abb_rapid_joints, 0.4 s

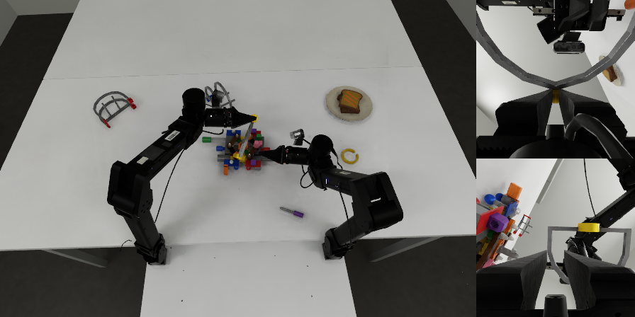R joints 12 89 32 58 -70 61, 278 -68 132, 12 99 3, -51 4 86, 21. L joints -23 102 76 17 66 -52, 345 -35 233, -2 -100 -6, 51 4 -86, 8. Camera -170 9 908, 49 0 -87, -3 -100 -2
T_ROB_R: MoveAbsJ [12.2,89.3,32.5,57.6,-69.5,60.5], vmax, fine, tool0;
T_ROB_R: g_MoveTo 21.3;
T_ROB_L: MoveAbsJ [-23.1,102.4,76.5,16.6,66.3,-51.7], vmax, fine, tool0;
T_ROB_L: g_MoveTo 8.0;

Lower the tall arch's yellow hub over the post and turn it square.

T_ROB_R: MoveAbsJ [15.6,90.2,33.5,58.0,-65.6,59.0], vmax, fine, tool0;
T_ROB_R: g_MoveTo 20.3;
T_ROB_L: MoveAbsJ [-24.4,101.3,74.6,19.7,69.3,-51.7], vmax, fine, tool0;
T_ROB_L: g_MoveTo 0.0;
